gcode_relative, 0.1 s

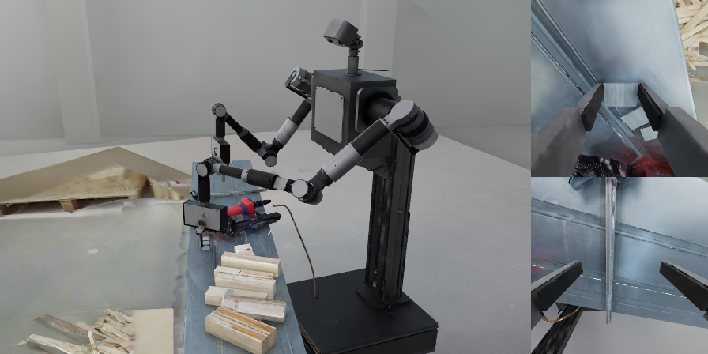R 403 -416 93, 3 1 -100, 0 -100 -1, 82. L 593 71 12, 0 0 -100, 73 -69 0, 34. Camera 955 1676 872, -32 -88 -34, -94 34 0

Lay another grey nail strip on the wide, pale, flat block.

T1 G91 G1 X0.0 Y0.0 Z0.0 A0.0 B0.0 C0.0 S81.1
T2 G91 G1 X-0.7 Y1.0 Z8.6 A0.0 B-0.1 C0.1 S25.6
